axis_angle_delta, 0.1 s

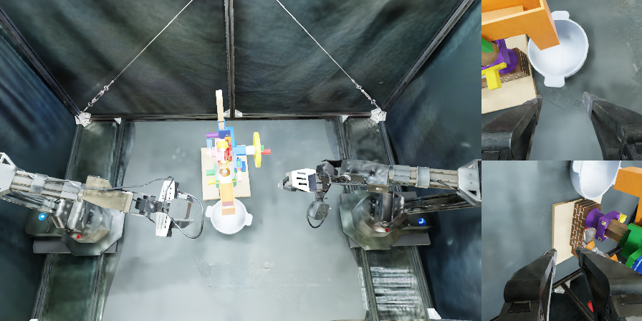R 74 -161 166, 10 60 -80, -12 80 59, 19. L 0 123 148, 7 -65 -75, -97 12 -20, 44. Camera -251 -6 1043, 43 -2 -90, -2 -100 2

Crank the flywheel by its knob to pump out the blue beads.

right position: 1.3 -1.6 0.9; rotation: 0.31 0.85 -0.42 12.9; gripper: 2.0
left position: 0.0 0.2 -0.3; rotation: 0.73 -0.12 0.67 0.1; gripper: 4.5
